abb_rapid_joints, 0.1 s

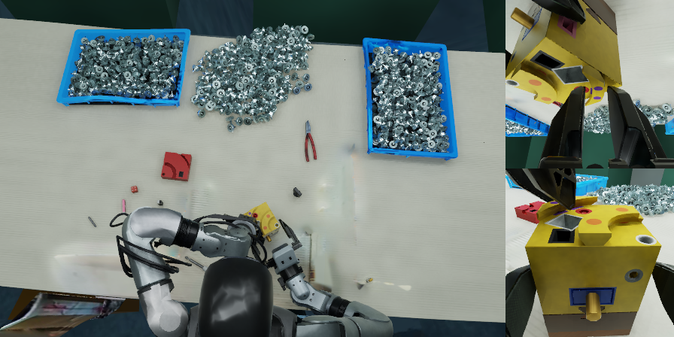R joints -22 -46 70 -8 24 -30 -33, 234 -39 66, 84 54 -9, 54 -84 0, 81. L joints -105 45 -98 -35 35 11 -73, 252 10 110, 48 -10 -87, 19 98 -1, 17. Camera 42 -8 1158, 31 1 -95, 7 -100 1
T_ROB_R: MoveAbsJ [-21.6,-46.2,70.3,-8.2,24.3,-29.7,-33.0], vmax, fine, tool0;
T_ROB_R: g_MoveTo 81.0;
T_ROB_L: MoveAbsJ [-104.9,44.7,-98.2,-35.3,35.1,11.2,-72.8], vmax, fine, tool0;
T_ROB_L: g_MoveTo 16.6;

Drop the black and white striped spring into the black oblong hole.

T_ROB_R: MoveAbsJ [-21.9,-46.6,70.6,-8.2,24.6,-30.1,-31.7], vmax, fine, tool0;
T_ROB_R: g_MoveTo 81.8;
T_ROB_L: MoveAbsJ [-104.8,44.6,-98.3,-35.3,35.7,12.0,-73.1], vmax, fine, tool0;
T_ROB_L: g_MoveTo 16.5;
